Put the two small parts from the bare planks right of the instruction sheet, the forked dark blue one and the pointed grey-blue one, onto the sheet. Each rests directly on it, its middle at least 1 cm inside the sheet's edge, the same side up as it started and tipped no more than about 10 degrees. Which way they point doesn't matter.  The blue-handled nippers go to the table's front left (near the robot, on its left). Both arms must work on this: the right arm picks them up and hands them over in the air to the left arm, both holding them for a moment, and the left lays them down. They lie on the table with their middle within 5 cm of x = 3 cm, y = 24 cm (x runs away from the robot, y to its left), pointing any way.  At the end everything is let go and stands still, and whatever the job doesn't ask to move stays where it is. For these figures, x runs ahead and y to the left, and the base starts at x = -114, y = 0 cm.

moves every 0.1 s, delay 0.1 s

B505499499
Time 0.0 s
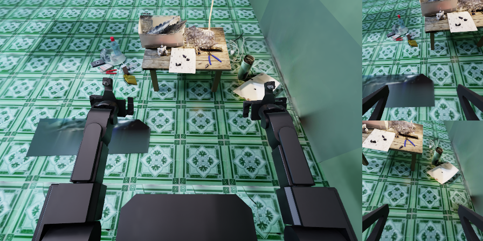C560 R578633348510553584598483500099e583608230 L437632348490554583599513503099e434609231

R498503497 L500497502 B510499500
R498502497 L500497502 B515499500
R498501499 L500498502 B519498500
R498501499 L500499501 B520498500
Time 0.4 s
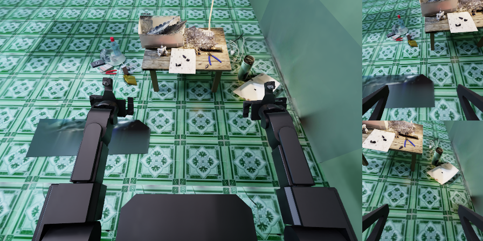C560 R578633348510553584598483500099e583608230 L437632348490554583599513503099e434609231

R499502498 B521498500
B521498500
B521498500
B521497500
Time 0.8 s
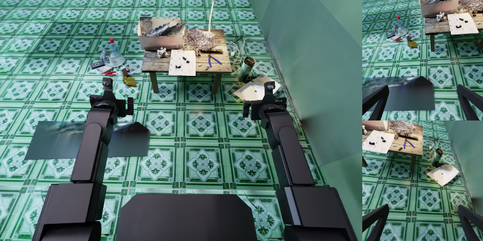C560 R578633348510553584598483500099e583608230 L437632348490554583599513503099e434609231

B521497500
B520497500
B520497500
B520497500
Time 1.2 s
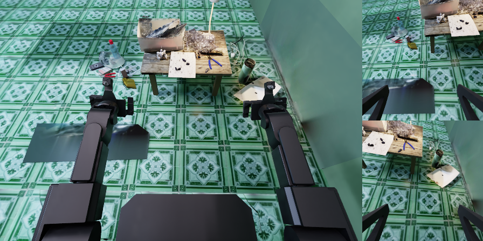C560 R578633348510553584598483500099e583608230 L437632348490554583599513503099e434609231

B520497500
B521497500
B521497500
B521498500
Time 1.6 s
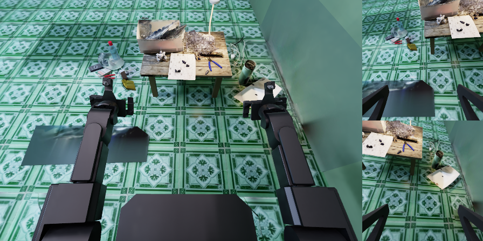C560 R578633348510553584598483500099e583608230 L437632348490554583599513503099e434609231

B521498500
B521498500
B520497500
B520497500
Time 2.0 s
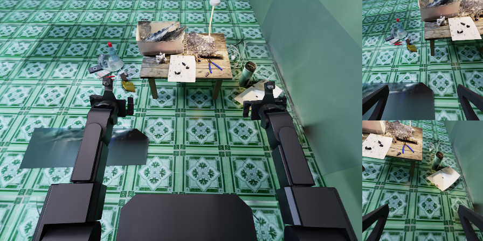C560 R578633348510553584598483500099e583608230 L437632348490554583599513503099e434609231

B520497500
B521497500
B521497500
B521497500
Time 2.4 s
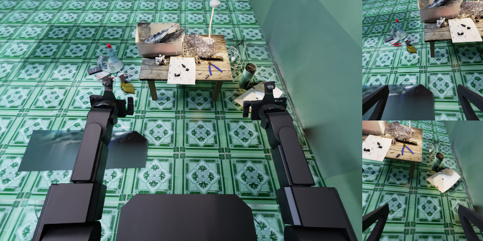C560 R578633348510553584598483500099e583608230 L437632348490554583599513503099e434609231

B521497500
B521497500
B520498500
B520498500
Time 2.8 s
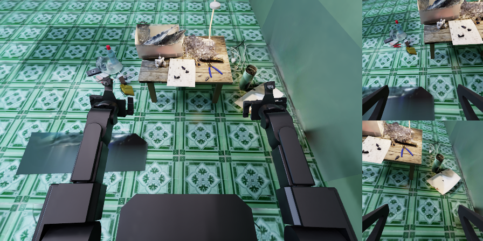C560 R578633348510553584598483500099e583608230 L437632348490554583599513503099e434609231

B520498500
B520497500
B521497500
B521497500
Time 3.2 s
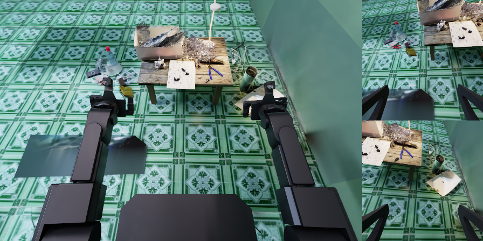C560 R578633348510553584598483500099e583608230 L437632348490554583599513503099e434609231

B521497500
B521497500
B521497500
B521497500
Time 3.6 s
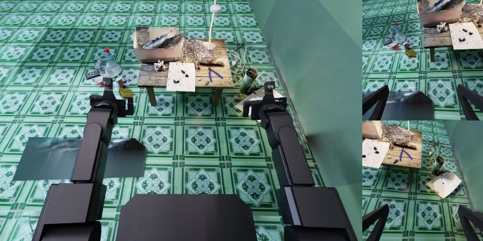C560 R578633348510553584598483500099e583608230 L437632348490554583599513503099e434609231

B521497500
B520498500
B520498500
B520498500
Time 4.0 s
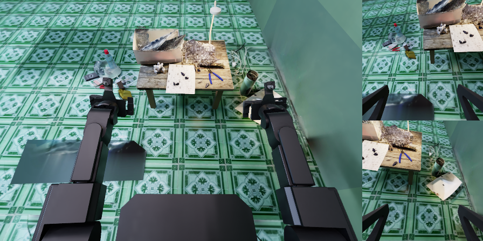C560 R578633348510553584598483500099e583608230 L437632348490554583599513503099e434609231

B520497500
B521497500
B521497500
B521497500
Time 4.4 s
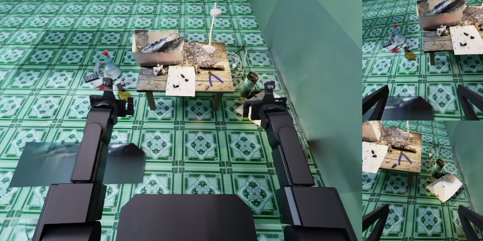C560 R578633348510553584598483500099e583608230 L437632348490554583599513503099e434609231

B521497500
B521497500
B521497500
B520497500
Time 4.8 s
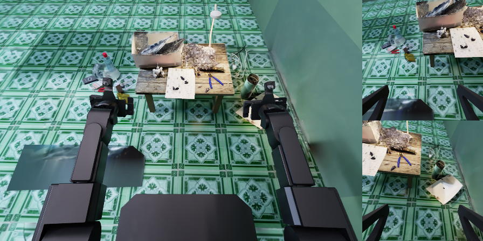C560 R578633348510553584598483500099e583608230 L437632348490554583599513503099e434609231

B520498500
B520498500
B520498500
B521497500
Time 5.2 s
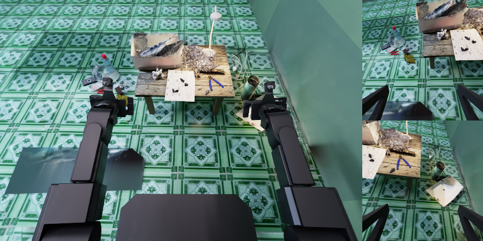C560 R578633348510553584598483500099e583608230 L437632348490554583599513503099e434609231

B521497500
B521497500
B521497500
B521497500
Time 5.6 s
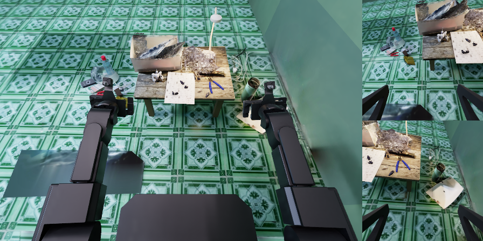C560 R578633348510553584598483500099e583608230 L437632348490554583599513503099e434609231

B521497500
B520497500
B520497500
B520497500
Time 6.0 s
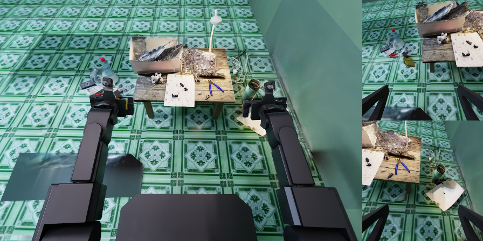C560 R578633348510553584598483500099e583608230 L437632348490554583599513503099e434609231

B520498500
B521498500
B521498500
B521497500
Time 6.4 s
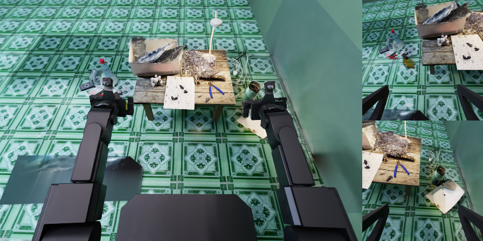C560 R578633348510553584598483500099e583608230 L437632348490554583599513503099e434609231

B521497500
B521497500
B521497500
B520497500
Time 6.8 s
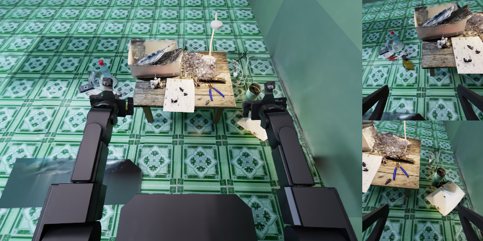C560 R578633348510553584598483500099e583608230 L437632348490554583599513503099e434609231

B520497500
B520497500
B520497500
B521498500
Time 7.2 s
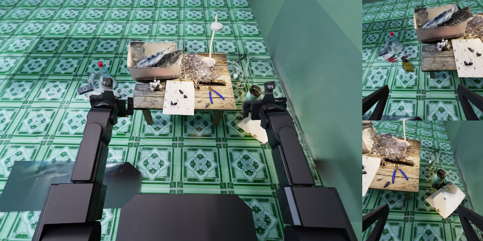C560 R578633348510553584598483500099e583608230 L437632348490554583599513503099e434609231

B521498499
B521498500
B521497500
B521497500
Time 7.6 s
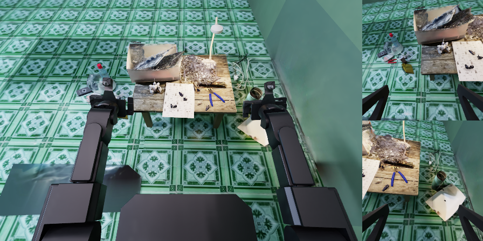C560 R578633348510553584598483500099e583608230 L437632348490554583599513503099e434609231

B521497500
B521497500
B520497500
B520497500
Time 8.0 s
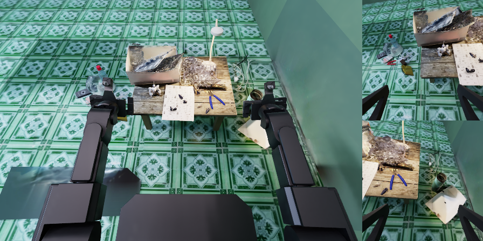C560 R578633348510553584598483500099e583608230 L437632348490554583599513503099e434609231

B520497500
B520498500
B521498500
B521498500
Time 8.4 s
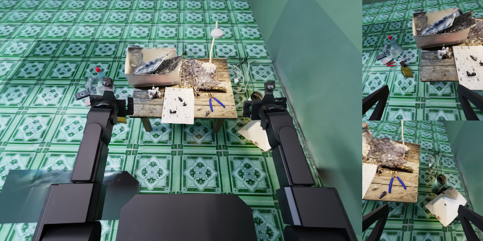C560 R578633348510553584598483500099e583608230 L437632348490554583599513503099e434609231

B521497500
B521497500
B521497500
B521497500
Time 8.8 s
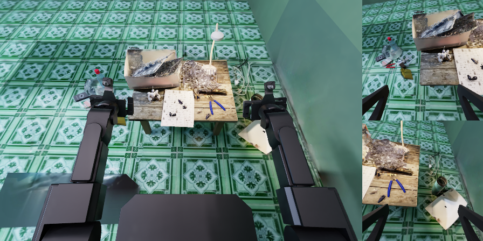C560 R578633348510553584598483500099e583608230 L437632348490554583599513503099e434609231

B521497500
B520497500
B520497500
B520497500
